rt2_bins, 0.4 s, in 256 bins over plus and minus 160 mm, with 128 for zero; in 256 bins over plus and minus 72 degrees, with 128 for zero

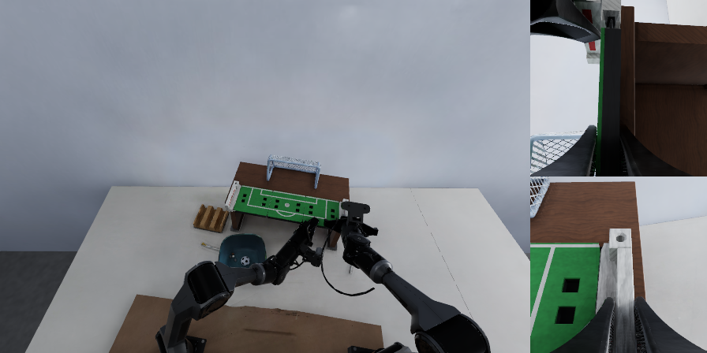R 393 -223 246, 81 -10 -57, -13 -99 -1, 12. L 381 -116 222, 81 -59 1, 1 0 -100, 14. Camera -93 33 987, 66 4 -75, 7 -100 1

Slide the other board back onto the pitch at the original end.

0 128 128 128 128 128 128 235 128 128 128 128 128 128 116
